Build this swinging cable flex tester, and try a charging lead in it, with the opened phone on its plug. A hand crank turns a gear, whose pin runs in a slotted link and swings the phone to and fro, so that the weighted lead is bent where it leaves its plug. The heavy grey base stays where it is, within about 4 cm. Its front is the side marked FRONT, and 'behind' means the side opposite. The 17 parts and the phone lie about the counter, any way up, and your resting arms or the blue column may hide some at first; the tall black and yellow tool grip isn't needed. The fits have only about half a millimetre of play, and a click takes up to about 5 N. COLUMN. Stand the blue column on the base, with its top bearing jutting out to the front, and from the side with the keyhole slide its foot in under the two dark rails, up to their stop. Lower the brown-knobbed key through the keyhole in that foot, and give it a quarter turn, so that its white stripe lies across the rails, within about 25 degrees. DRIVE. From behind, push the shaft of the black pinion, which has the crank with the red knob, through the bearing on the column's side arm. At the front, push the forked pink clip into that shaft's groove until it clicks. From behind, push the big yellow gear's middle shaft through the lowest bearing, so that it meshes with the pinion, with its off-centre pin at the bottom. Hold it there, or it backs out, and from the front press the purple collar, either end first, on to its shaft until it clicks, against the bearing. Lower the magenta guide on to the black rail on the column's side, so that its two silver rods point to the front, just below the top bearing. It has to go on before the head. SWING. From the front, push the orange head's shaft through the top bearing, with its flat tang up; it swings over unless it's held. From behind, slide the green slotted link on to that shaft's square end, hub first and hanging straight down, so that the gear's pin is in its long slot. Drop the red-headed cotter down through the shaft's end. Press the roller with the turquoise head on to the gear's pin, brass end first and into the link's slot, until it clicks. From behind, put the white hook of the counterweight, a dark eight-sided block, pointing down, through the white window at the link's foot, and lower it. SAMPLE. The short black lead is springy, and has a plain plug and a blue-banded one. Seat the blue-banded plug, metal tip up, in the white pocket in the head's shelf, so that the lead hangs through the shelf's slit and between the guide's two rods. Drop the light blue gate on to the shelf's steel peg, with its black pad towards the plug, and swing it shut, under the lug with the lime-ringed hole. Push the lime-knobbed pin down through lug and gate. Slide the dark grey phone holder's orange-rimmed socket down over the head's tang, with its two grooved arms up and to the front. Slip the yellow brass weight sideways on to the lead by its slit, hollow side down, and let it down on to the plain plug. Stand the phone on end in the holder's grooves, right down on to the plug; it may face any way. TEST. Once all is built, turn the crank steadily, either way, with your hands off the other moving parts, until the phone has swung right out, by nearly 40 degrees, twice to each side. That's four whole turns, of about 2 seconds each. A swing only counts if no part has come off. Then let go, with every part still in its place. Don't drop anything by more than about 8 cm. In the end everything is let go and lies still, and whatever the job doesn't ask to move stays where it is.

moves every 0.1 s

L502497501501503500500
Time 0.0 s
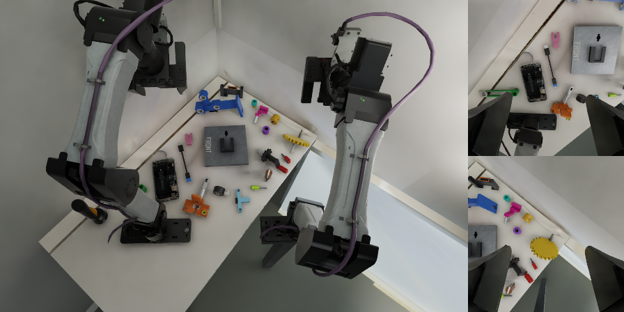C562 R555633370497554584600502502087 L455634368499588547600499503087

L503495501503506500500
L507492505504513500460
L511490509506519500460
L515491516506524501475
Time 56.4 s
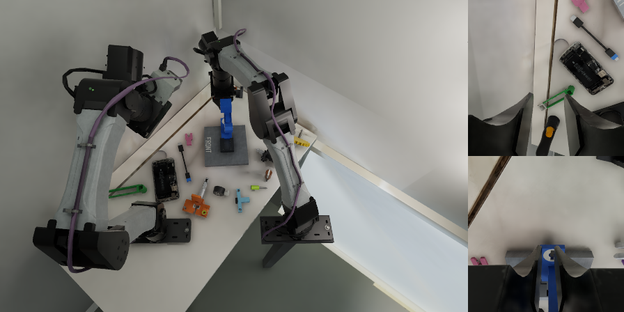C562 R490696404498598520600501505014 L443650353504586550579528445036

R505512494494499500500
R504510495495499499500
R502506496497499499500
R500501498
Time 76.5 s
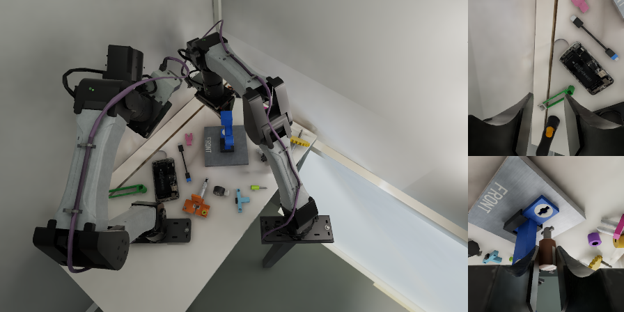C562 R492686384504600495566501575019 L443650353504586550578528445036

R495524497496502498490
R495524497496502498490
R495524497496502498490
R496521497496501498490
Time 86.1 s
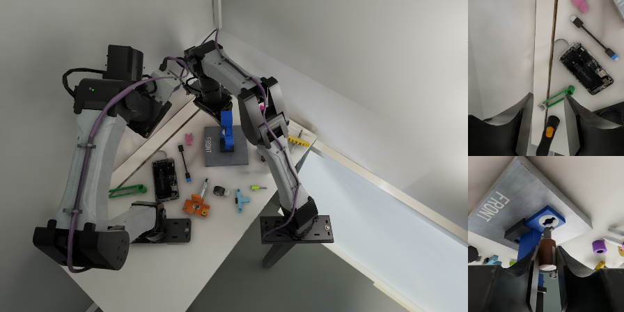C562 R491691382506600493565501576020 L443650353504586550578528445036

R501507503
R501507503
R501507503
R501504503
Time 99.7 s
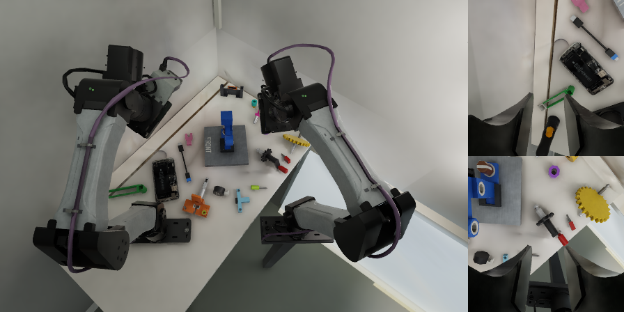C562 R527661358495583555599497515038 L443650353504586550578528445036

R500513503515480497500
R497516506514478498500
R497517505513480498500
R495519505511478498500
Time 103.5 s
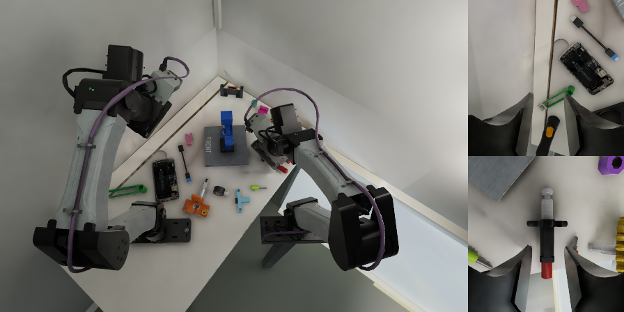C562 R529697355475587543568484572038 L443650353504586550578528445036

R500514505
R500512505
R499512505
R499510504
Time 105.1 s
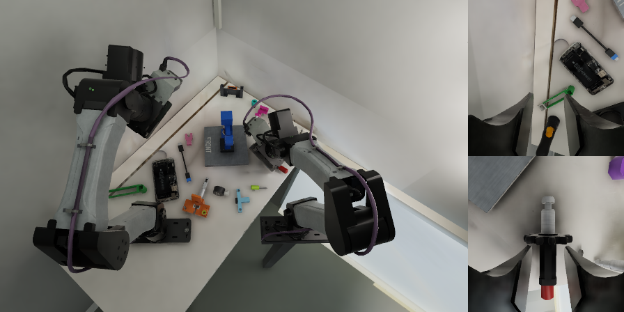C562 R528704357475587543568484572038 L443650353504586550578528445036

hold
hold
R500500500500500500468
R500500500500500500468
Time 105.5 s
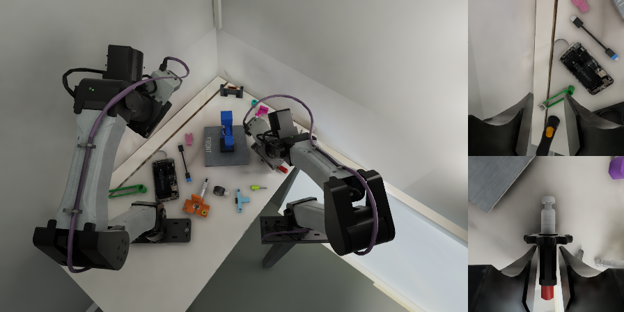C562 R528704357475587543568484572020 L443650353504586550578528445036

R500500500500500500482
R500500500500500500491
R500500500500500500491
R500500500500500500491
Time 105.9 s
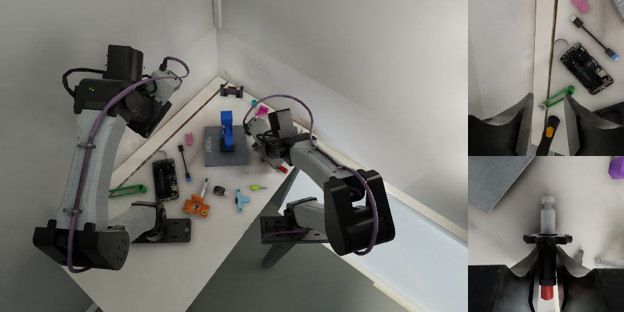C562 R528704357475587543568484572017 L443650353504586550578528445036

R500493499
R500485499
R500474499
R500463500
R500466503
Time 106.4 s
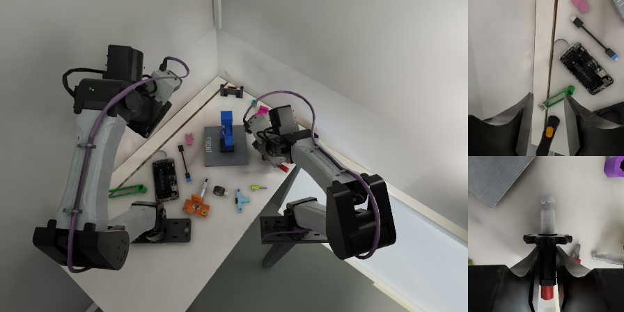C562 R528699357475587542568484572017 L443650353504586550578528445036

R500476501
R501489496
R501491497
R500490500
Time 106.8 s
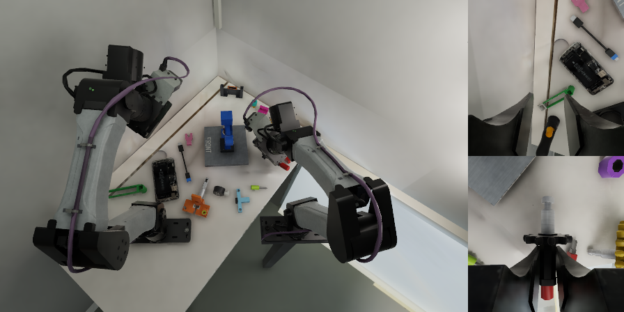C562 R529697356475588541567485572017 L443650353504586550578528445036

R500489501
R499489503
R499491504
R499496502
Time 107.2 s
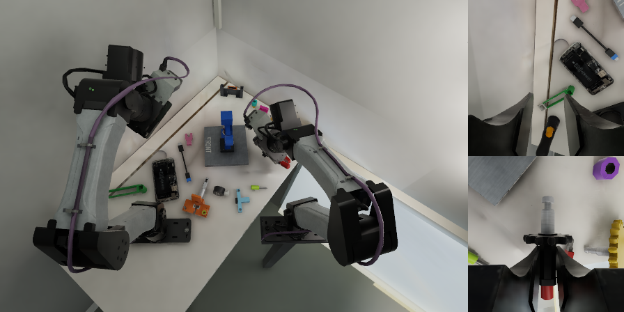C562 R529695356475587543568484572017 L443650353504586550578528445036

R500499500
hold
hold
hold
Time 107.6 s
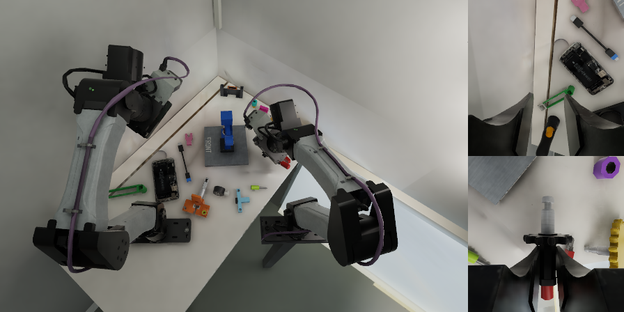C562 R529695356475587542568484572017 L443650353504586550578528445036

hold
R499496501501497501490
R498493501501495502490
R495487502503488504490
R495482502504483505490
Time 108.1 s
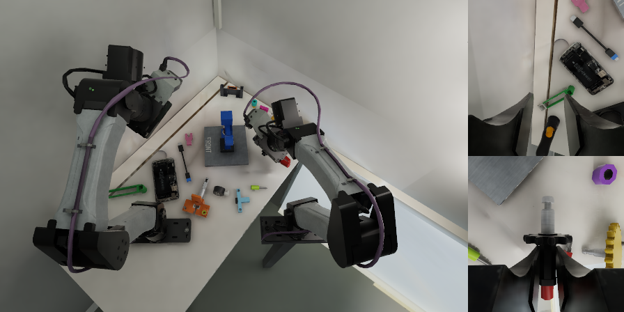C562 R528692357471586542564485575017 L443650353504586550578528445036

R493480501505478506490
R491481500505474506490
R488483499504472506490
R487485498504472507490
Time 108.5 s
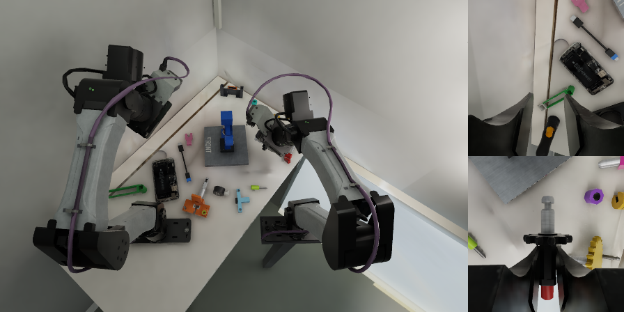C562 R527685358457581540548482586017 L443650353504586550578528445036

R485488498504471507490
R484492497503471507490
R482494496503471508490
R481493496503472508490
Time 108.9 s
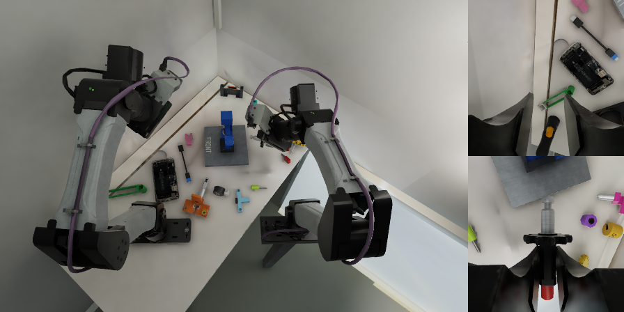C562 R523680359444576532526480594017 L443650353504586550578528445036

R479494496503473508490
R478495495503475508490
R480497495501479508490
R482498494500483507490
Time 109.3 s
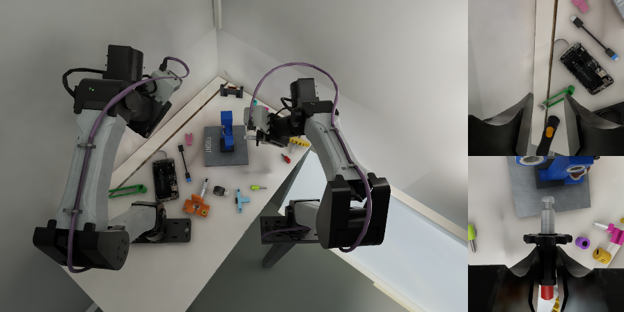C562 R519678359434572522507476597017 L443650353504586550578528445036

R483499494499487506490
R484500494499489505490
R485501494498490505490
R488502495497493504490
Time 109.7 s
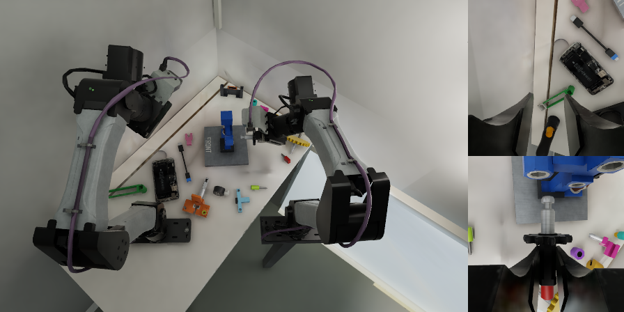C562 R516677359431570519499473596017 L443650353504586550578528445036

R488503495497495504490
R488503495497496504490
R490503495496497504490
R492504496496498503490
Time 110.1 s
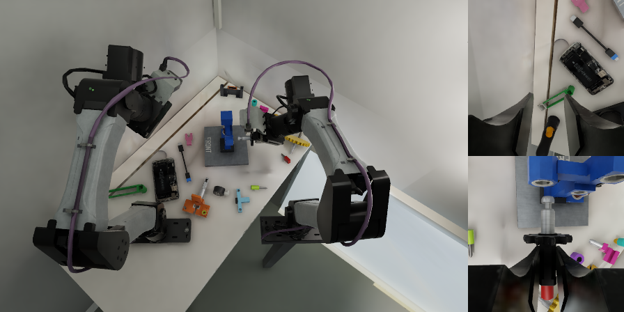C562 R514676359430570517496473596017 L443650353504586550578528445036

R494504496496499503490
R494504497496499503490
R495504497496499503490
R495504497496499503490
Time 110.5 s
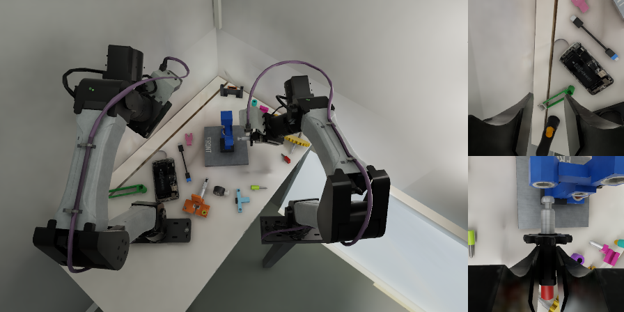C562 R514677359430569516496474596017 L443650353504586550578528445036

R495504497496499503490
R497503497497499502490
R498502498
R499501498
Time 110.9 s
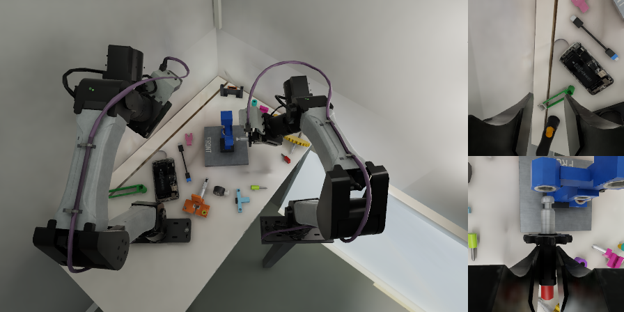C562 R513677358428568514495475597017 L443650353504586550578528445036

hold
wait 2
R498502498
R496502498
R497503498
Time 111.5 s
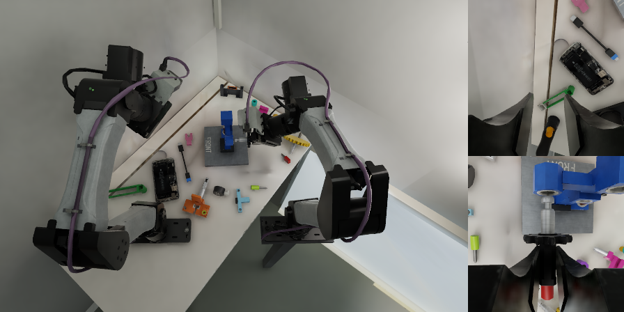C562 R512677358428568512494477597017 L443650353504586550578528445036

R499503499
R501503500
R501503500
R502502501
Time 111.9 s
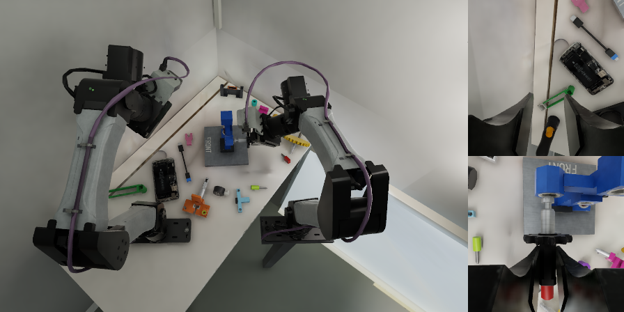C562 R512677357428568512495477597017 L443650353504586550578528445036

R502503501
R502503500
R502502500
hold
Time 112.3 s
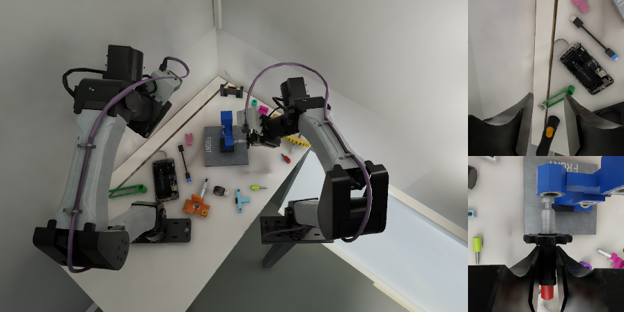C562 R512678357428568512495478597017 L443650353504586550578528445036

R501499501
hold
hold
hold
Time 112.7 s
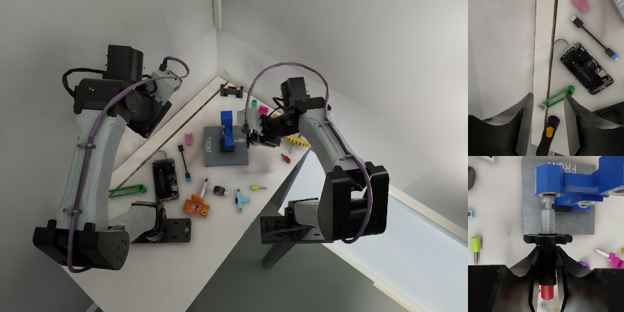C562 R512678357428568513495476597017 L443650353504586550578528445036

hold
hold
hold
hold
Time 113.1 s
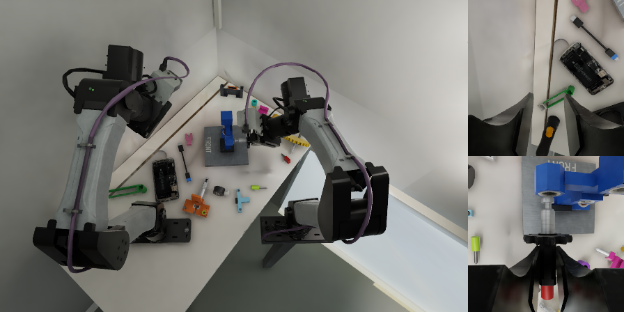C562 R512678357428568513495476597017 L443650353504586550578528445036

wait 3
R498500500
R497500500
R495500501
R494499501
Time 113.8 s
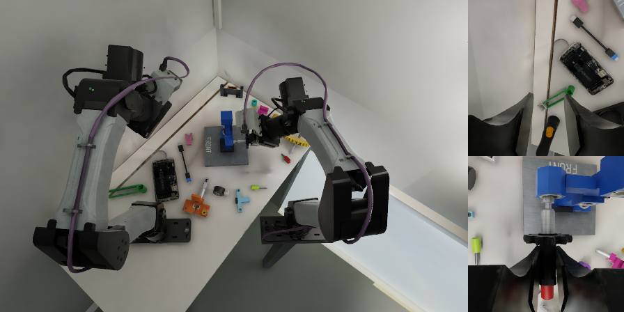C562 R511678357428568513495477597017 L443650353504586550578528445036

R494499501
R495499500
R495499500
R497500500
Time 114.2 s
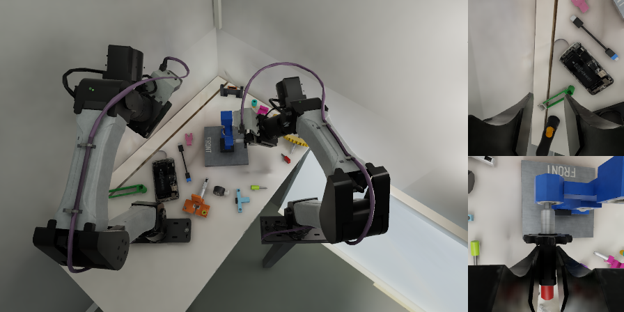C562 R509677357428568513495476597017 L443650353504586550578528445036

hold
hold
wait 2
R499500500
R498500500
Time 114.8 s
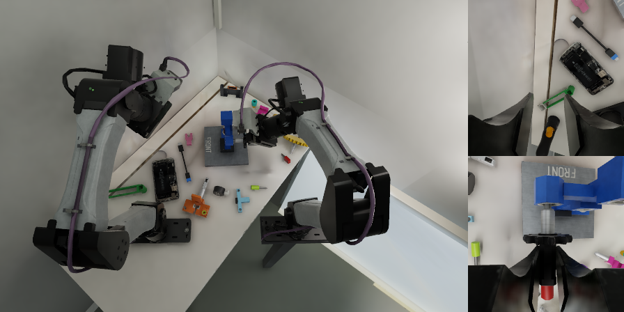C562 R509677357428568513495476597017 L443650353504586550578528445036

R495500500501500501490
R493500500
R491500501
R490499501
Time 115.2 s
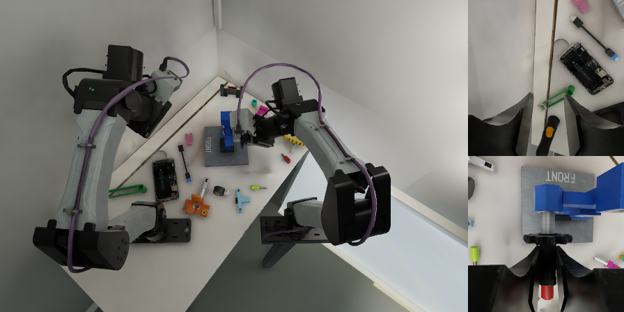C562 R507678357428568513495475597017 L443650353504586550578528445036

R489499501
R490500500
R493499500
R495499500
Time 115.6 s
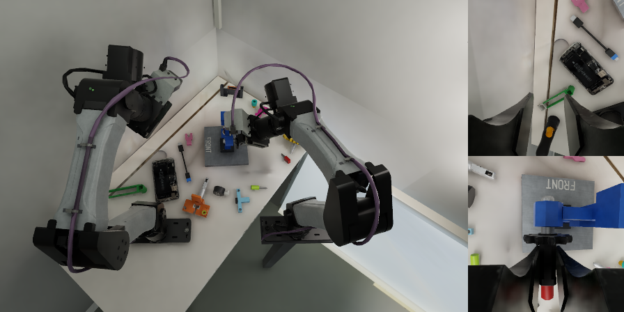C562 R503678357428568513494476597017 L443650353504586550578528445036

R495499500
R494499500
R494498500500500501490
R495498500
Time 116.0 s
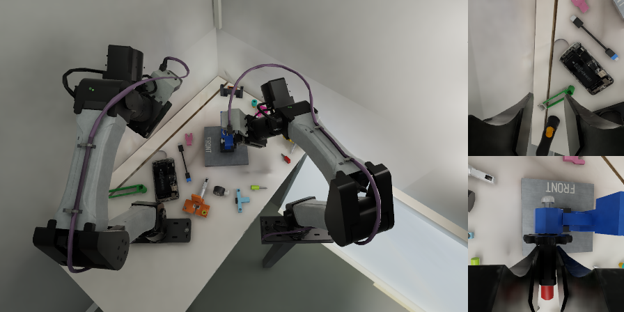C562 R502677357428568513495476597017 L443650353504586550578528445036

R496499500
R496499500
R497499500
R497499500
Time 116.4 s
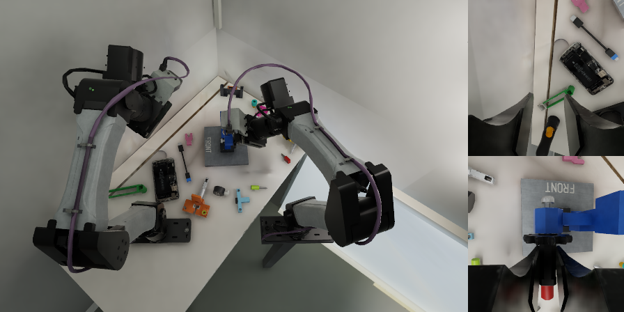C562 R502677357428568514496476597017 L443650353504586550578528445036

R497499500
R497499500
R497499500
R497499500
R497499500
R497499500
R497499500
R497499500
R497499500
R497499500
R499500500500500501490
R501500500500501500490
R501500500500501500514
R501500500500501500514
R501500500500500500512
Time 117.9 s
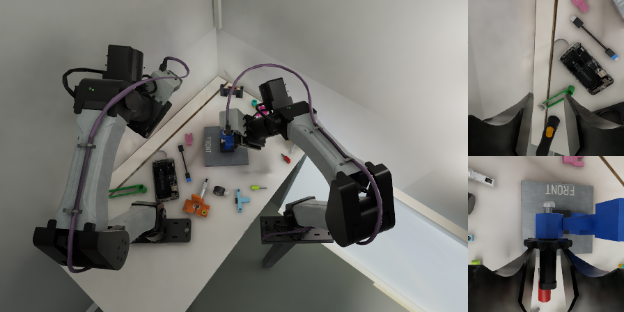C562 R501677357428568514495475597029 L443650353504586550578528445036

R504501500
R505501500
R505501500
R508495498
R512488496
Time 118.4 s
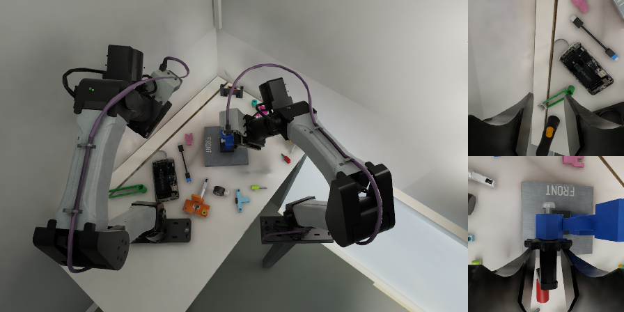C562 R501677357428568513496476597029 L443650353504586550578528445036

R518476493
R522464491
R516467492
R509480491
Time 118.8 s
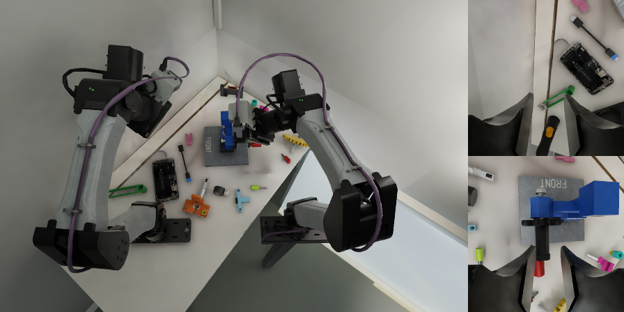C562 R506669357428567516498475597029 L443650353504586550578528445036

R504494490498497499500
R503497493
R503495497
R503495498
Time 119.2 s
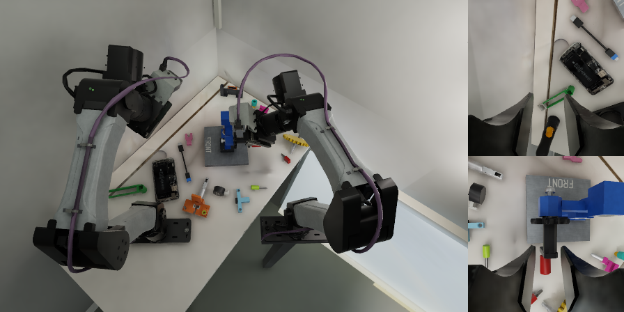C562 R507669355428568513496477597029 L443650353504586550578528445036

R502495500
R501496500
R501498500
hold
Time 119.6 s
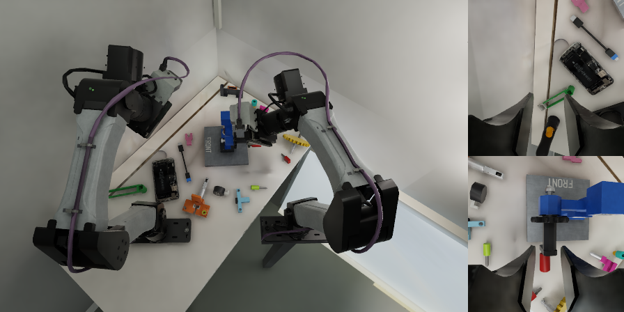C562 R507668354428568513495476597029 L443650353504586550578528445036

hold
hold
hold
R504485499502502500500 L502500501499498499500
R508471498503503501500 L503500502499496498500
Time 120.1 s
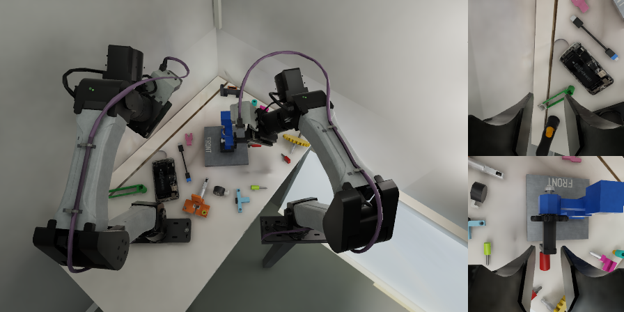C562 R508666355428568514496476597029 L443650353504586550579528445036

R509467497504503501500 L504500502498496498500
R510464493504503501500 L508503506497492496490
R510465489503503500500 L511505509496488494490
R509470489502503500500 L511505509496487494494
